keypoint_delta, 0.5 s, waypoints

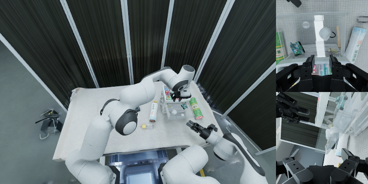R 360 912 433, -77 -4 64, 15 96 23, 85. L 284 821 585, 0 100 2, -100 0 -3, 32. Camera 1078, -2 77 63, 100 3 0

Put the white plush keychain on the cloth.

R552434467498530519509533488 L524499464477498511517499517
